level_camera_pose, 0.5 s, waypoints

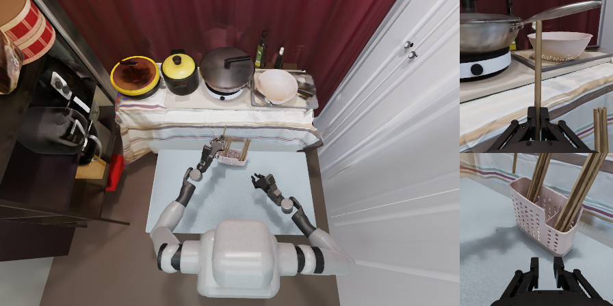R 165 1193 349, -57 36 74, 79 1 61, 18. L -23 1063 538, 53 -9 85, 85 4 -52, 5. Camera 1390, 2 92 38, 100 -2 0
R541798337443536574579501561018 L494766384553491585585504448005

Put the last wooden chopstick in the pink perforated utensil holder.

R542800337442537572578500563018 L497767385551488585586503448000
